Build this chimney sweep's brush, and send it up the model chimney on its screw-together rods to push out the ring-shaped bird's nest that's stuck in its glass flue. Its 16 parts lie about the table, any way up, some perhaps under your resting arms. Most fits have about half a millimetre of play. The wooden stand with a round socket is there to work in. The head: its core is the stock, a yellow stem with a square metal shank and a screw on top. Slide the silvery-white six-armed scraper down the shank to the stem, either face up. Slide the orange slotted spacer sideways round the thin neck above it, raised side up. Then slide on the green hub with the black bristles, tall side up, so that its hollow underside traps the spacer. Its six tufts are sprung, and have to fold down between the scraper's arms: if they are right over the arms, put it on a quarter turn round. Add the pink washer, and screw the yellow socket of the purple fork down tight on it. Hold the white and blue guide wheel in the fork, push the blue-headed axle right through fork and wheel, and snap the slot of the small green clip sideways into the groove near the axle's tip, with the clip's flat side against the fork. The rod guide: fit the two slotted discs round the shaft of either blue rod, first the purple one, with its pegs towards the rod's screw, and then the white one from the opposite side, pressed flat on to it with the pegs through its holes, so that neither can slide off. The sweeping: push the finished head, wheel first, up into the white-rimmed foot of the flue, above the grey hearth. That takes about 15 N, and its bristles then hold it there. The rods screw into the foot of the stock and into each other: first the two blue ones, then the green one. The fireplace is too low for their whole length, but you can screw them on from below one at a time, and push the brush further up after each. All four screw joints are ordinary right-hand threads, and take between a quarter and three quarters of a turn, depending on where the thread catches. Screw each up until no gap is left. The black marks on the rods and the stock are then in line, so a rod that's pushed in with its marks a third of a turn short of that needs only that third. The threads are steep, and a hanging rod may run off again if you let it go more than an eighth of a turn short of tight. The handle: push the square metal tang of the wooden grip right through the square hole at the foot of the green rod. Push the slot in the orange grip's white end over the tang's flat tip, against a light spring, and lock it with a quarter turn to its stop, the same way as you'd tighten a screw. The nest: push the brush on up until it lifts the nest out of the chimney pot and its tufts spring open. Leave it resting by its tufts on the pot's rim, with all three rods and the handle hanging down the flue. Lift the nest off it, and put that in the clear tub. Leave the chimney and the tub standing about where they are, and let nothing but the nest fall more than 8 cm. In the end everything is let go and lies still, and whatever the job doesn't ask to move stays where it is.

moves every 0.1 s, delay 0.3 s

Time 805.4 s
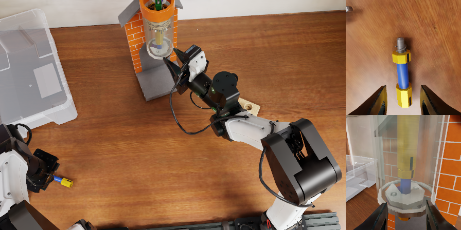C569 R497667359430496571571496570035 L411713283499600501539500592032

R506551495486500492500
R506551495486500492500
R506551495486500492500
R500500500500500500500
R500500500500500500500
hold
R499504501
R499505502
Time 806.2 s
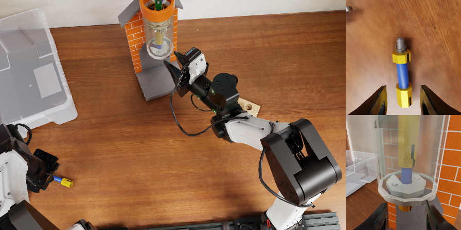C569 R498669358430498571571496570035 L411713283499600501539500592032

R499505502
R501506503
R507508506497502497500
R517512512496505495500
R530516518495508492500
R541519522494510489500
R551521523493512487500
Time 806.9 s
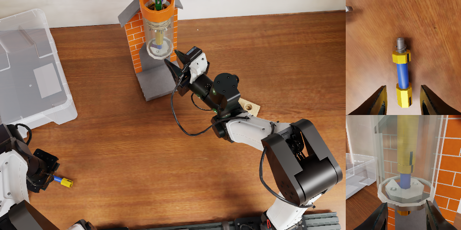C569 R499668359431497572572495569035 L411713283499600501539500592032

R560523523492514485500
R568524520491515484500
R576526517489516483500
R583526511488516482500
